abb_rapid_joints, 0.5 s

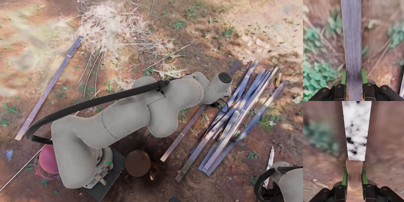R joints -26 46 -12 -115 -4 139 -39, 340 -590 21, -42 6 -91, 12 -99 -12, 28. L joints -31 64 6 -74 -8 139 -15, 654 -71 43, 2 -2 -100, -10 -100 1, 27. Camera 95 -16 1087, 33 23 -92, 57 -82 0
T_ROB_R: MoveAbsJ [-26.4,46.4,-12.1,-115.3,-4.2,138.8,-39.2], vmax, fine, tool0;
T_ROB_R: g_MoveTo 27.6;
T_ROB_L: MoveAbsJ [-31.0,63.7,5.8,-74.3,-8.5,138.7,-14.7], vmax, fine, tool0;
T_ROB_L: g_MoveTo 27.4;

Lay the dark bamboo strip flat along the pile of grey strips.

T_ROB_R: MoveAbsJ [-27.3,45.9,-11.4,-114.8,-3.1,139.8,-39.2], vmax, fine, tool0;
T_ROB_R: g_MoveTo 0.0;
T_ROB_L: MoveAbsJ [-31.1,66.8,6.5,-69.8,-7.7,137.5,-14.9], vmax, fine, tool0;
T_ROB_L: g_MoveTo 0.1;
